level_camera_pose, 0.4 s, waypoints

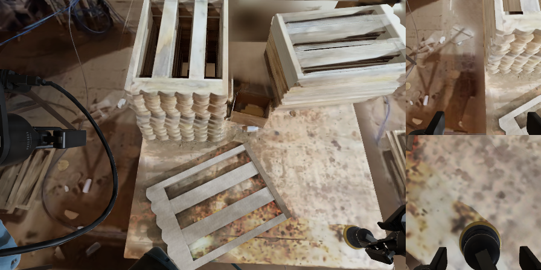R 484 741 16, -13 97 19, 81 -1 59, 80. L -281 409 189, 1 88 47, 100 1 -5, 87. Camera 835, -1 91 41, 100 1 0
R621685254487597519581499559080 L430602297501588547600501495087

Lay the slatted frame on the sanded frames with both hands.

R612668266487597518581499559080
